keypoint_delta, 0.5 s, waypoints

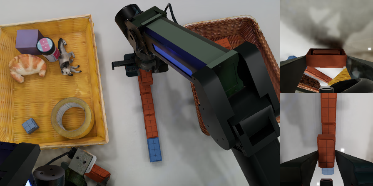R 16 733 255, 0 100 -1, -99 0 -14, 31. L -115 770 -14, 44 81 39, -86 24 46, 63. Camera 802, 0 97 26, 100 0 0

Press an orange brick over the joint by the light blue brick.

R492519509470499498531500506 L483517492572457505492481527
